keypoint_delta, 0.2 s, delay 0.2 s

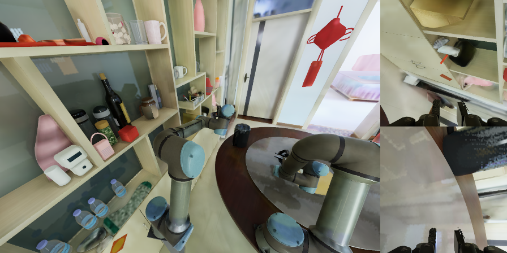R 676 812 706, -16 50 85, 13 -85 52, 22. L 208 484 904, 2 52 85, -18 -84 52, 22. Camera 915, -5 54 84, 100 8 0

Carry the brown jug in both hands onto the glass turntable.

R500500500500496503499504498 L358410472456497497466505496
